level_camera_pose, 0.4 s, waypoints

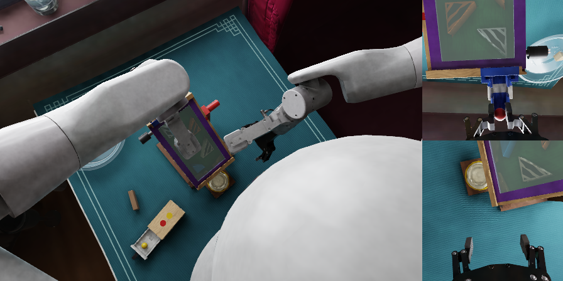R 114 772 196, -30 94 -14, -50 -3 86, 70. L -151 655 278, -26 91 32, -77 1 -64, 16. Camera 916, 0 97 26, 100 0 0
R528693299470594486450497586070 L462664319474591532423501436016

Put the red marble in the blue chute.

R528693299470594486450497586071 L462664320473591532424500435001
